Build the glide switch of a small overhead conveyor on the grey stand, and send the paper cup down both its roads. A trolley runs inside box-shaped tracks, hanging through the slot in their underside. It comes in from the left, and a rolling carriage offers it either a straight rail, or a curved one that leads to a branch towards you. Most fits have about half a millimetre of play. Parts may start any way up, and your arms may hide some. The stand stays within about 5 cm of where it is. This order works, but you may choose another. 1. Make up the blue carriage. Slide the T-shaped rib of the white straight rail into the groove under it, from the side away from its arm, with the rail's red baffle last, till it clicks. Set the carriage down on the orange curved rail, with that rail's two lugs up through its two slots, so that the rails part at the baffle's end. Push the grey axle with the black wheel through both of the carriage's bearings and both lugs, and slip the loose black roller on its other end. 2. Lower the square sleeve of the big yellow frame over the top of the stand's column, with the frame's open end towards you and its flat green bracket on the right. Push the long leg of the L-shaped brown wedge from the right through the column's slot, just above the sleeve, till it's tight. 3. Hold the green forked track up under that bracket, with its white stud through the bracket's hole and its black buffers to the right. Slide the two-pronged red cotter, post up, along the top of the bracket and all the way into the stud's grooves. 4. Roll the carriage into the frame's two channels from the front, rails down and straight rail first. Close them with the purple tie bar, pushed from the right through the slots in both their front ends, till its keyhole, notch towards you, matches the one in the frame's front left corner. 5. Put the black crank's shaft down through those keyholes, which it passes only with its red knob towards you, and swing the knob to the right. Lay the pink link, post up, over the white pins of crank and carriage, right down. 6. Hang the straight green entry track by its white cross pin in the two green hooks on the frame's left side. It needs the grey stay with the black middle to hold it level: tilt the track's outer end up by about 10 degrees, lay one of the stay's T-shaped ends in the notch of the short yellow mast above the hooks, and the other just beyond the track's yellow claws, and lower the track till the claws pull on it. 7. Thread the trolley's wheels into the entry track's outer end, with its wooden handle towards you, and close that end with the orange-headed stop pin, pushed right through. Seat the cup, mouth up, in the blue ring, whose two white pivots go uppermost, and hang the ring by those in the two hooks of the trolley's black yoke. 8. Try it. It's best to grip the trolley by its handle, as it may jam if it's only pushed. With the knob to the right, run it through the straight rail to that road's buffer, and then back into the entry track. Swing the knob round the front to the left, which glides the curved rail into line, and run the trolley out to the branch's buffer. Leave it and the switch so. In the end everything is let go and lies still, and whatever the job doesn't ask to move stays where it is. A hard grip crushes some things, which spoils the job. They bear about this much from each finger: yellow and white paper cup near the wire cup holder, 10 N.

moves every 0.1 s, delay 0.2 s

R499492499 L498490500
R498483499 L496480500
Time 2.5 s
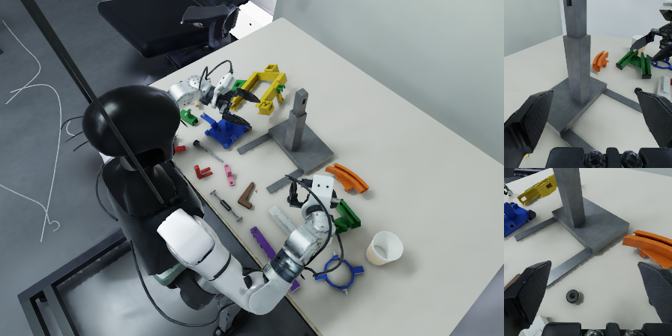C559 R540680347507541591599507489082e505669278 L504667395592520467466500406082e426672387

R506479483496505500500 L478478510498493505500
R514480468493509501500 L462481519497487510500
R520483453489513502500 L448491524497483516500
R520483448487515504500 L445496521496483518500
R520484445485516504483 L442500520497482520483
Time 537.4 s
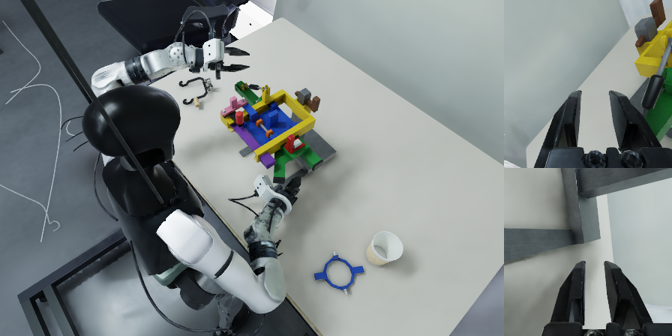C559 R539694355556530577539408508015e508666278 L500639415598515516504558418027e413639393

R533513468501523532500 L499502503
R529509461503523531500 L499500503
R529507453503523531500 L499501503
R527502444503523528500 L499501503
R526496440503523525500
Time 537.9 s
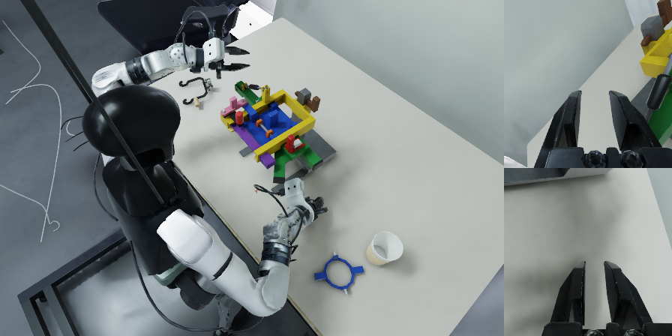C559 R551701340557559557577437489015e508663275 L500639416597515517505557418027e413639394

R521489439503521521500
R519482440503520518500
R514472443505518516500
R512464446507518515500
R509448459510515513500
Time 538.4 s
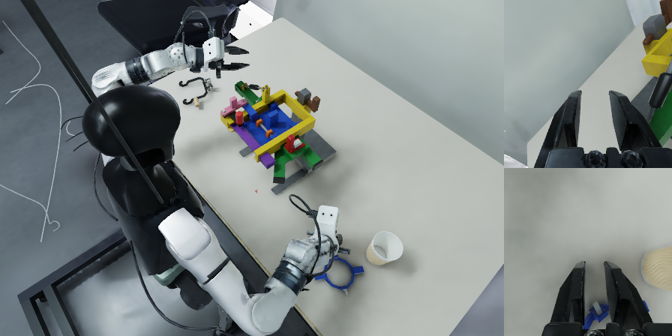C559 R558700313549577541586465463015e505654266 L500639417597515517506557418027e413639394

R505439470513512512500
R498431489515506510500
R493428503517502509500
R492439512515499507500
R492453514512498505500
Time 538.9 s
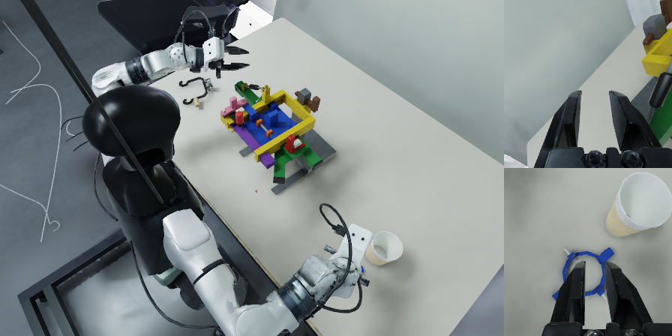C559 R558678300540580545584488447015e502642261 L500639417597515517506557418027e413639394

R495474508507499503500
R499485504503500501500
R501492501
R502494500
R502494500
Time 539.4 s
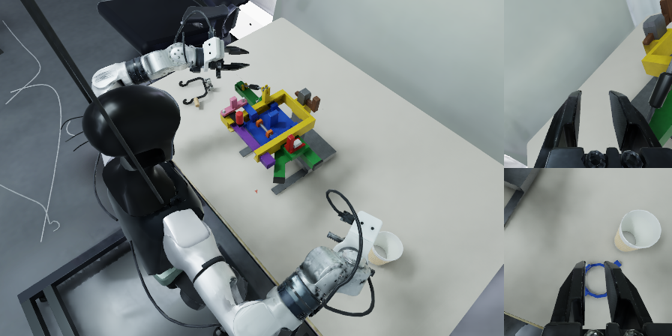C559 R555667303535577554585497448015e503637261 L500639417597515517506557418027e413639394

R502494500
R502495501
R501497501
Re501504500
hold
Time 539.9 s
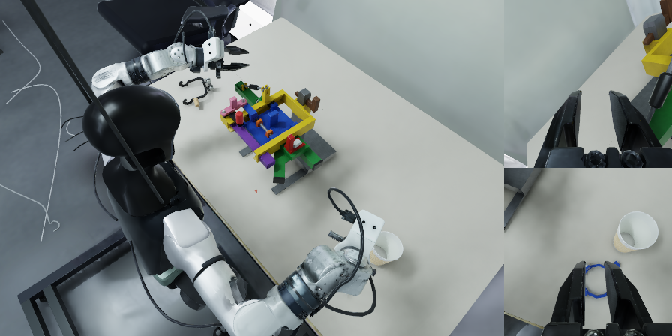C559 R556666304536576554585497448015e503636262 L500639417597515517506557418027e413639394

R500503498
R499504497
hold
hold
hold
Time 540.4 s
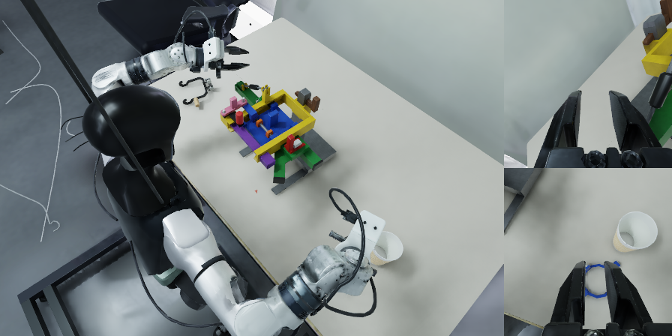C559 R556666303536576554585498447015e503637262 L500639417597515517506557418027e413639394

hold
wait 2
L501499501e501500500
L503498504500497498500e503502501
L505495508500494496500e506506503
L507494514500491494500e509510504
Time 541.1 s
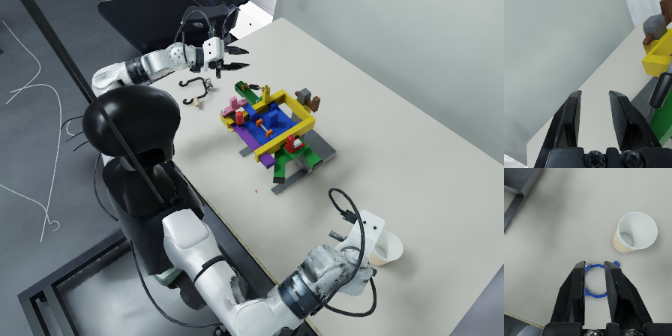C559 R556666303536576554585498447015e503637262 L500639417597514518507556418027e414640394

L507490520500487491500e512513504
L505488527500483488500e514515504
L503489532499480487500e516518504
L499489537498477486500e519520503
L496494540495474486500e521523501
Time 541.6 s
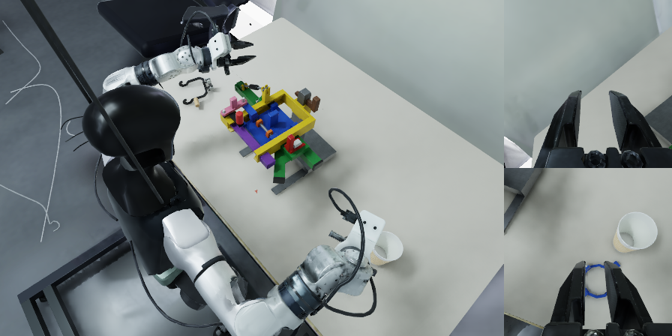C559 R556666303536576554585498447015e503637262 L504636425594502535530551419027e419646395

L489500543494470486500e522525499
L482507544492467487500e523526496
L474515544490464488500e523526494
L469525540488463491500e524527491
L462534536487461494500e524526488
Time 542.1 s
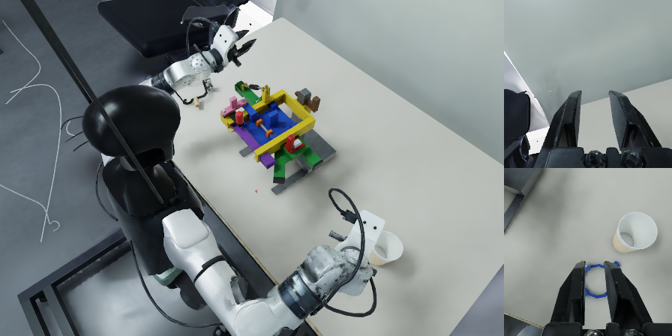C559 R556666303536576554585498447015e503637262 L501639443568492573571530436027e429658394

L460547527485461498500e524526485
L456553518484461502500e523524483
L457560506482463506500e522523480
L457562494482465510500e521521478
L459561484482468513500e519519477
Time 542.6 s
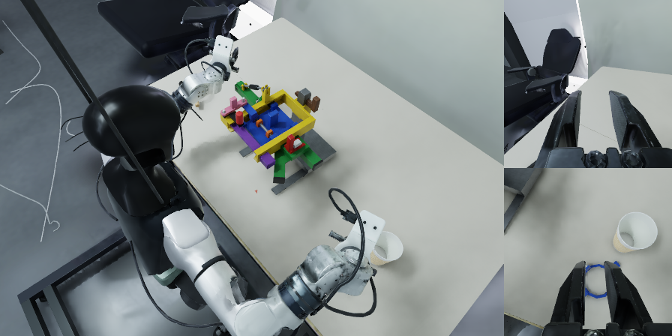C559 R556666303536576554585498447015e503637262 L484662455517516597597516481027e439669387

L462557475482471516500e517516477
L467549469484475518500e516513477
L471541465485480519500e514511478
L475531466488484519500e512509480
L481521469490487517500e510506483
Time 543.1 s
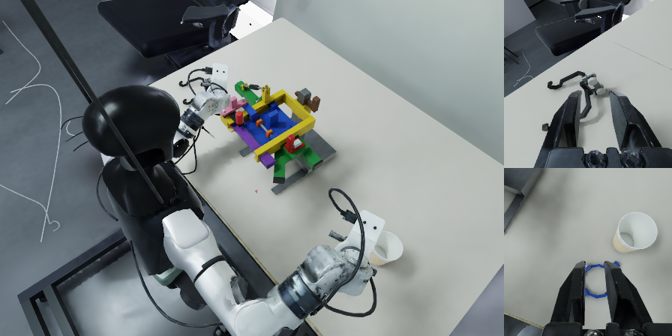C559 R556666303536576554585498447015e503637262 L466691444468544584592537516027e447677377

L488514473493492515500e509504486
L493507479496495512500e506503489
L498499488499498509500e504502493
L503493496502501505500e503500497
L506491499503503503500
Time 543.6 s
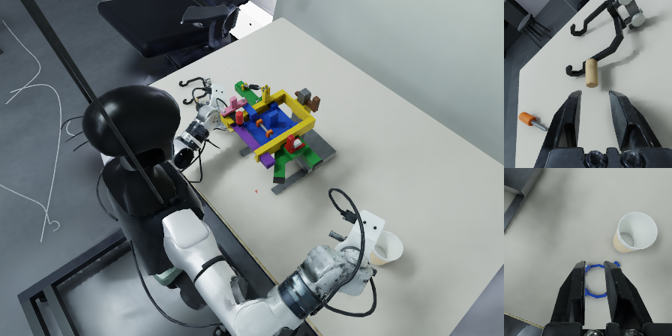C559 R556666303536576554585498447015e503637262 L457702432446549569580556522027e450679370

L508489501505503501500
L508489502505503501500
L508488502505503501500
L509489502505503501500
L508490501504503500500
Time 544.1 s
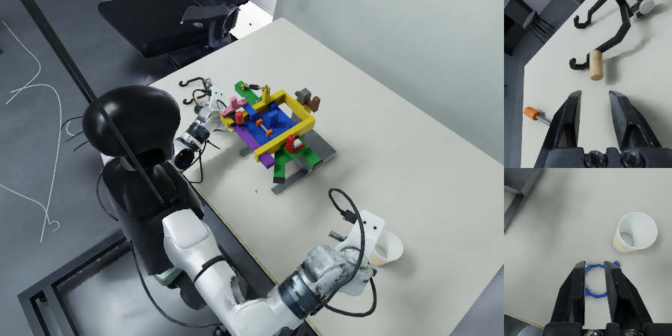C559 R556666303536576554585498447015e503637262 L457702432445548568578558522027e450680370

L506492501503502500500
L503494501
L502496501
L501497501
hold
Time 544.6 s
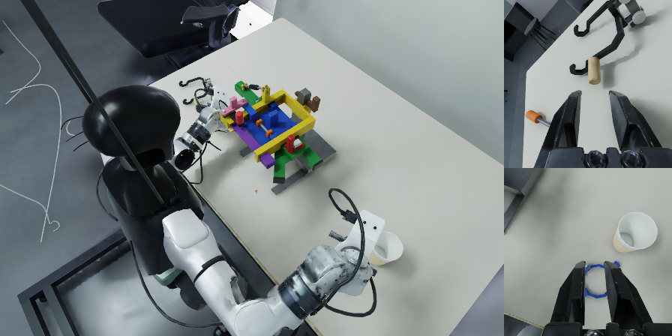C559 R556666303536576554585498447015e503637262 L459700432447546571578558522027e451679370

hold
hold
L496503505
L492505509
L492506509
L493511506
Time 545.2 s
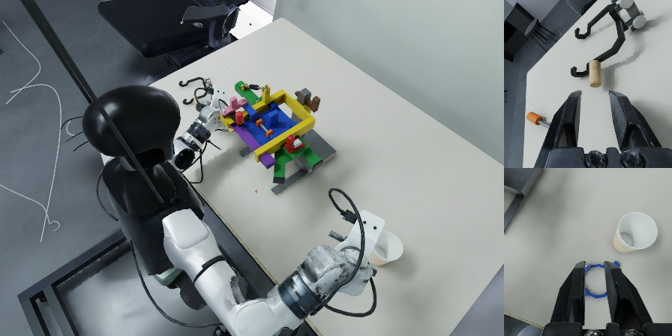C559 R556666303536576554585498447015e503637262 L458699434447545572579556523027e450679370

L494512505
L493511506e501500499
L493511505e501500499
L492509504
L494508505
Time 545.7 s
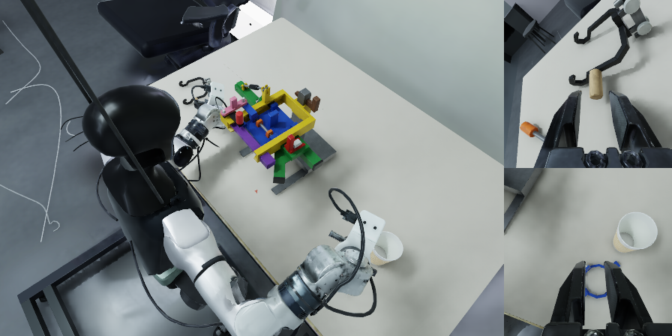C559 R556666303536576554585498447015e503637262 L456701437448545573579557522027e449679372

L494508504
L496507502
L497505501
L497506499498500500473
L498505499498500500473
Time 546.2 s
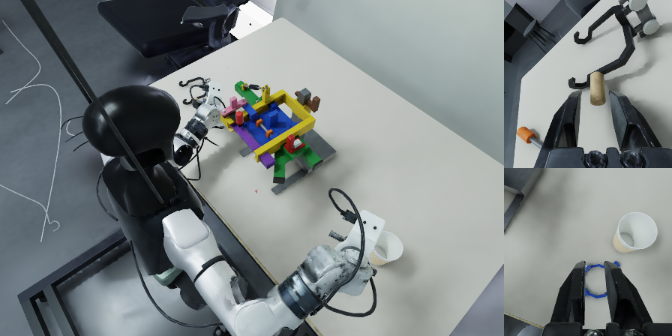C559 R556666303536576554585498447015e503637262 L455702438447545572579557523027e449679372

L498505499499499500486
L497505499
L498504499
L498504499
L499503499
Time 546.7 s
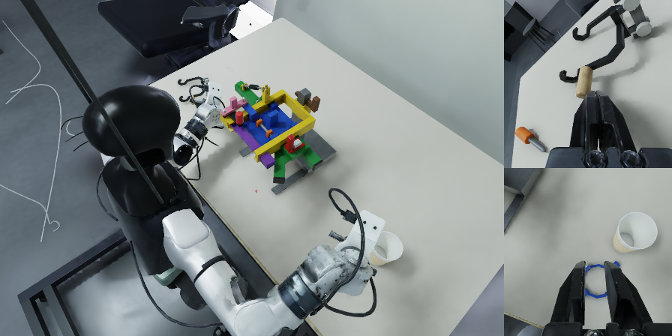C559 R556666303536576554585498447015e503637262 L454703439447545572579556523000e449679372

L499502499
hold
hold
hold
hold
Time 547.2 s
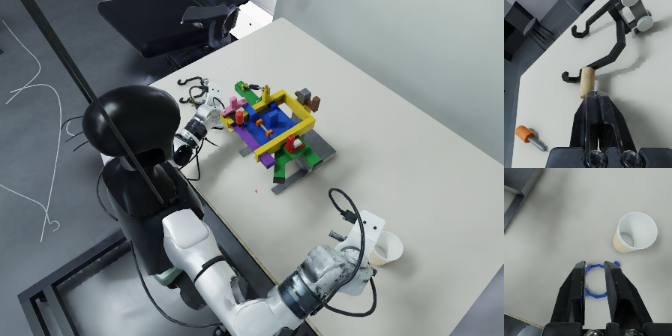C559 R556666303536576554585498447015e503637262 L454703438447545571579557523000e449679372

L501500500500500500529
L501500500500500500529
L501500500500500500521
hold
hold
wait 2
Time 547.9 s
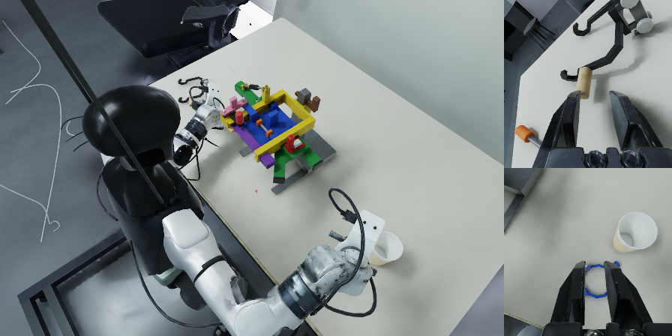C559 R556666303536576554585498447015e503637262 L454704438447545571579557523028e449679372

L504496496
L507493492
L509492490
L505490495
L504491496501501500500
L504491496
L505492495
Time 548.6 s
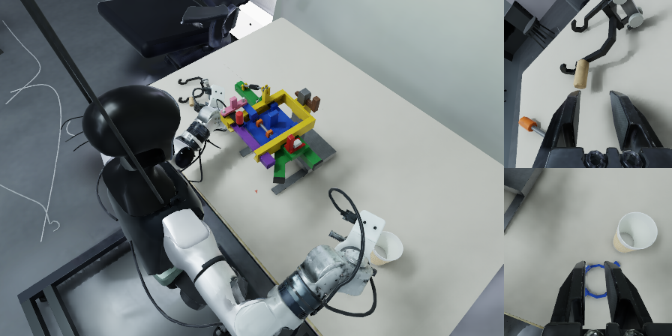C559 R556666303536576554585498447015e503637262 L456702435446546571578558522028e451679370

L506492495
L506491496e509499492
L506491496e509498492
L501492499
L498494501
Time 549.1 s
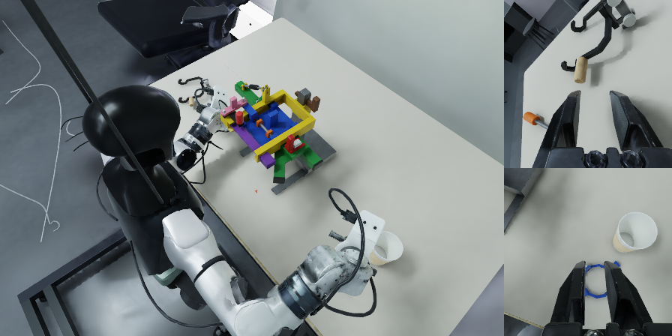C559 R556666303536576554585498447015e503637262 L459701432447547571579559520028e452679368

L500495501
L500495502
L500496501
L500496501
L500496501
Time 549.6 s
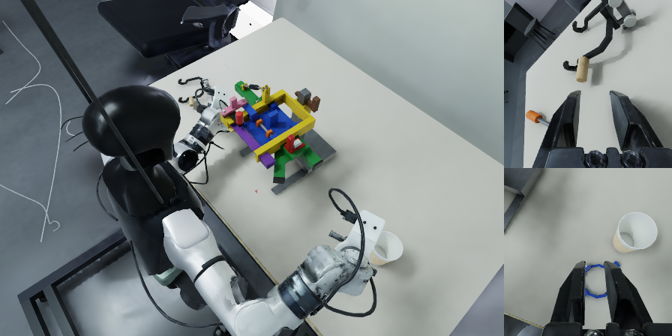C559 R556666303536576554585498447015e503637262 L459700432447546571578559521028e453679367

hold
hold
hold
L502490510506503502500
L504481520511505503500
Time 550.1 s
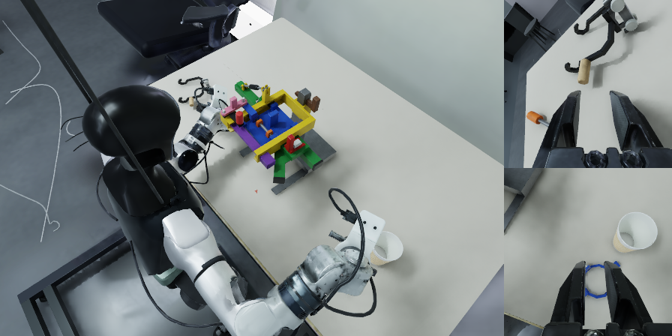C559 R556666303536576554585498447015e503637262 L459699432447546571579558521028e453679368

L507466532518509506500
L510460537520513509500
L513454539522516513500
L515451537522517515500
L517450533522517518500
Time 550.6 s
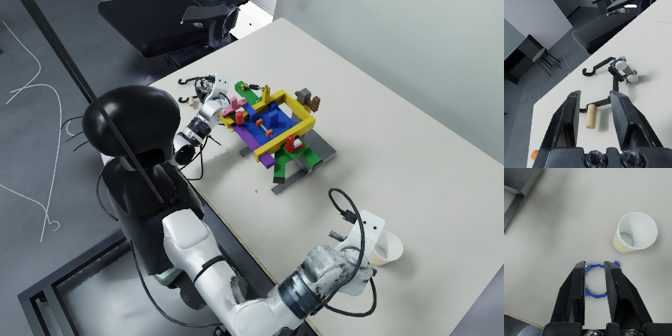C559 R556666303536576554585498447015e503637262 L461684446456521587577558526028e450676375

L520450530521518521500
L520452527520518525500
L521456524518518528500
L522463520515516530500
L521469518512515531500
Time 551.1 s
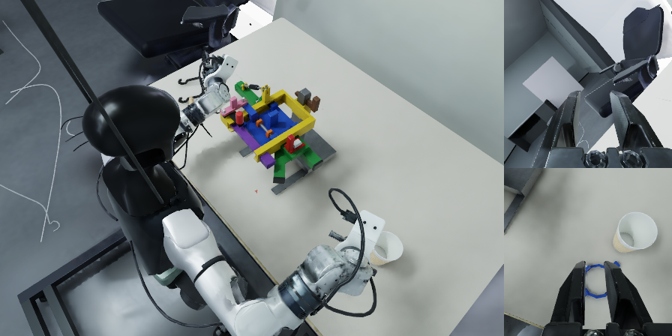C559 R556666303536576554585498447015e503637262 L470661459484479596563573526028e444670385

L521479516509514533500
L519483516507513534500
L520493514503512535500
L520500513499511535500
L518511511495511535500
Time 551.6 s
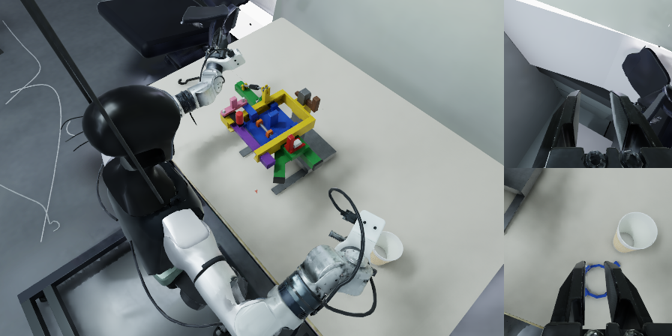C559 R556666303536576554585498447015e503637262 L482650465524466591528592527028e438662391

L514516510493510534500
L509523508490508534500
L504527508489506534500
L495530507488503534500
L487532507487501534500
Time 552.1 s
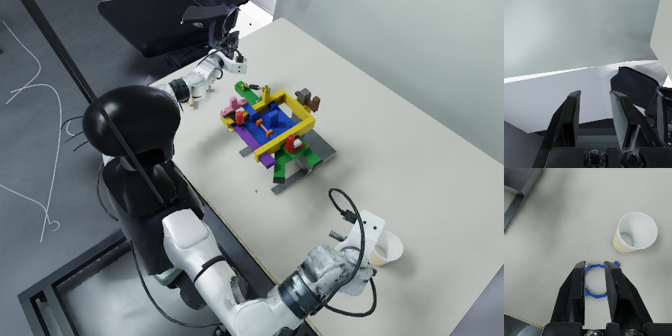C559 R556666303536576554585498447015e503637262 L492658465554496584480597517028e434655395

L478532505487498534500
L472532504487497533500
L466531501486495533500
L465527498486495532500
L464526491485496532500
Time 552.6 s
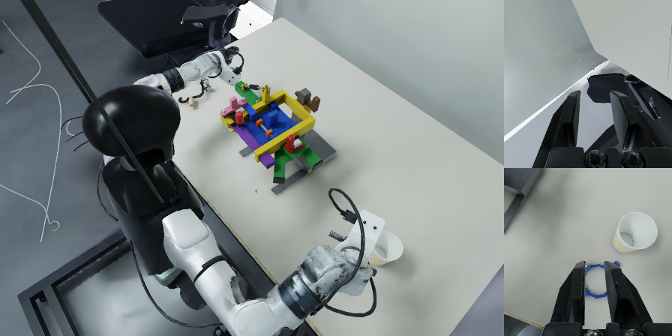C559 R556666303536576554585498447015e503637262 L486674464546541579431573502028e432649396

L465523487484496532500
L466521482484496532500
L471520476484498531500
L468521474485498532500
L471519472486498532500
